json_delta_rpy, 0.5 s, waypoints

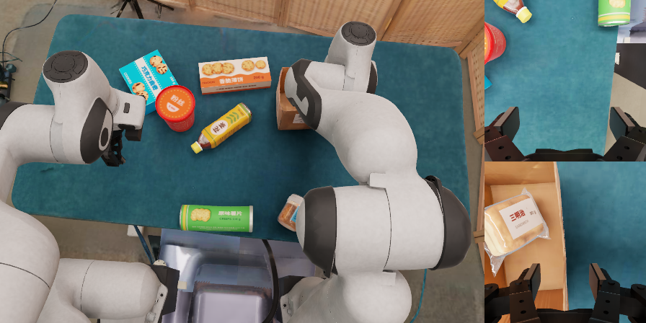R 523 -241 178, 0 0 -100, -100 -6 0, 47. L 327 253 307, -2 -1 -100, -100 -2 2, 85. Camera 19 -43 1194, 30 2 -95, 8 -100 1

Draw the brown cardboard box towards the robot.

{"right": {"position": {"x": 1.6, "y": -0.7, "z": -46.0}, "rotation": {"roll": -0.1, "pitch": -0.3, "yaw": 2.8}}}
